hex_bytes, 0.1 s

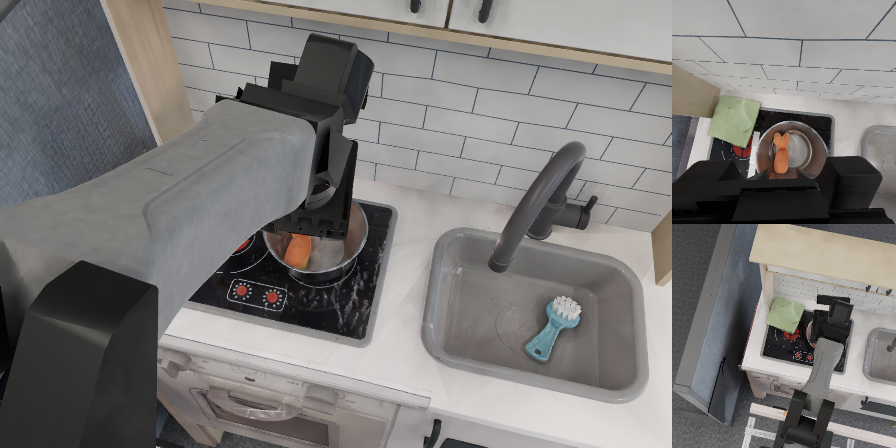R -37 511 330, -4 87 49, 99 10 -9, 40. Camera 648, 0 83 55, 100 0 0

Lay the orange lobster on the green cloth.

8008008118067F57FD723
